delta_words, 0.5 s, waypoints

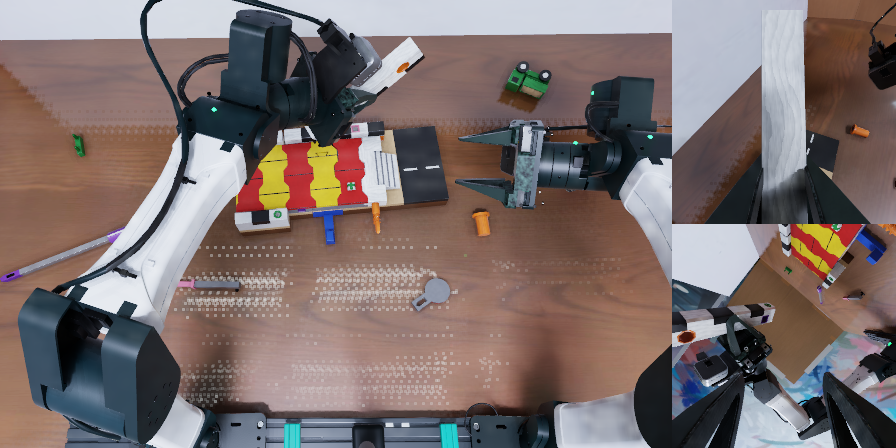R 156 552 296, -95 23 19, 0 65 -76, 55. L 25 531 388, 74 48 46, 49 8 -87, 22. Camera 794, -2 93 35, 100 2 0

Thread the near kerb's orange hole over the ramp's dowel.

R down 2 tipnear 1 open 1 L right 40 away 5 tipaway 15 cw 16 tipright 11 close 22
